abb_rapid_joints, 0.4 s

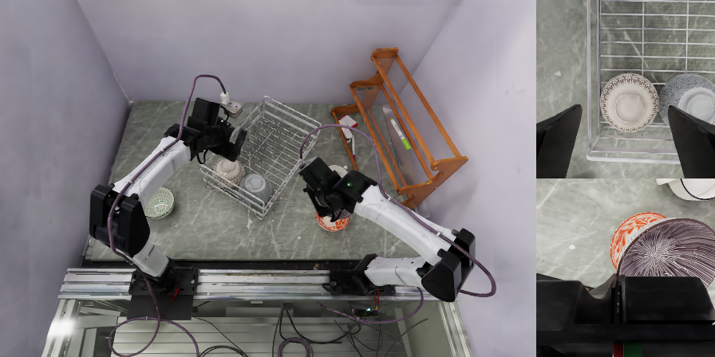R joints 46 70 61 -61 18 15, 193 -170 161, 45 2 -89, 42 -89 19, 3. L joints -23 91 79 -32 4 8, 387 129 202, 62 -36 -70, -53 -85 -3, 91. Camera -189 29 957, 52 -4 -86, 0 -100 4
T_ROB_R: MoveAbsJ [45.7,69.8,61.4,-61.1,18.0,14.9], vmax, fine, tool0;
T_ROB_R: g_MoveTo 2.9;
T_ROB_L: MoveAbsJ [-22.5,91.4,79.0,-32.5,4.4,8.0], vmax, fine, tool0;
T_ROB_L: g_MoveTo 90.9;

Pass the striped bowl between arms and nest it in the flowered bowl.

T_ROB_R: MoveAbsJ [45.8,69.5,60.4,-62.0,20.2,14.8], vmax, fine, tool0;
T_ROB_R: g_MoveTo 0.0;
T_ROB_L: MoveAbsJ [-22.7,93.2,78.5,-35.4,4.2,7.8], vmax, fine, tool0;
T_ROB_L: g_MoveTo 91.4;
